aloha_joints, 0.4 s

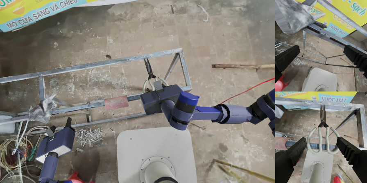R joints -25 98 30 -93 29 109 60, 474 25 1080, 54 11 -84, 21 -98 0, 54. L joints 90 99 -77 -143 15 94 -30, 365 429 1018, 77 0 -63, 31 -87 38, 82. Camera 306 111 1952, 18 -1 -98, -8 -100 0
[1.567, 1.722, -1.343, -2.502, 0.262, 1.640, -0.522, 1.00, -0.441, 1.710, 0.522, -1.631, 0.503, 1.895, 1.053, 0.66]

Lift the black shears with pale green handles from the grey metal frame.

[1.506, 1.671, -1.345, -2.508, 0.165, 1.708, -0.480, 0.99, -0.470, 1.691, 0.498, -1.618, 0.487, 1.843, 1.042, 0.59]
